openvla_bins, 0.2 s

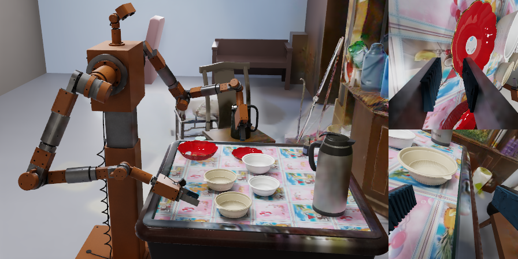R 3 260 1578, 91 41 4, 2 7 -100, 88. L 257 44 2231, 4 94 -33, 6 -33 -94, 23. Camera 871, 0 -94 -34

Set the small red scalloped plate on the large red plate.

128 128 128 128 128 128 255 131 132 130 128 128 128 62
